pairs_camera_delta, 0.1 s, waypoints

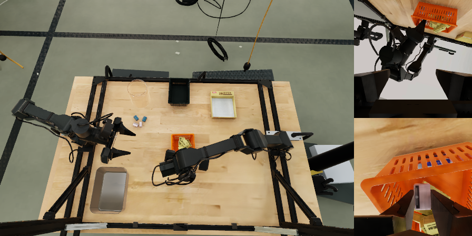R 45 184 967, 4 10 99, -98 -16 6, 16. L -185 102 836, 96 24 12, 12 -78 62, 80. Camera 1009, 0 -40 -92

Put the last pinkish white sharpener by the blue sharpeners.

R: position x=-1 y=-9 z=-22 rotation rx=+0.2 ry=-0.3 rz=+0.2 grip=-16 | L: position x=+0 y=-1 z=-1 rotation rx=+0.3 ry=-0.8 rz=-0.4
